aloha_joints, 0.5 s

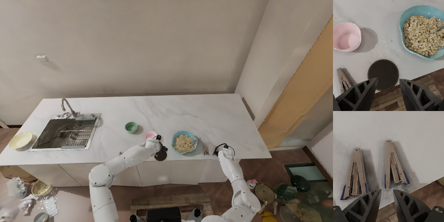R joints -47 -36 46 -62 95 40 -36, 556 -502 38, 47 -25 -85, -46 -89 0, 16. L joints -7 -66 12 -80 -132 38 44, 577 5 191, 48 -20 -85, -39 -92 0, 30. Camera -65 -10 1250, 69 -4 -72, -8 -100 -2
[-0.128, -1.147, 0.210, -1.404, -2.302, 0.663, 0.761, 0.40, -0.818, -0.630, 0.806, -1.076, 1.661, 0.707, -0.633, 0.21]

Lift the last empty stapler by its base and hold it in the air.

[-0.128, -1.147, 0.210, -1.404, -2.302, 0.663, 0.761, 0.40, -0.806, -0.664, 0.787, -1.012, 1.630, 0.689, -0.594, 0.20]
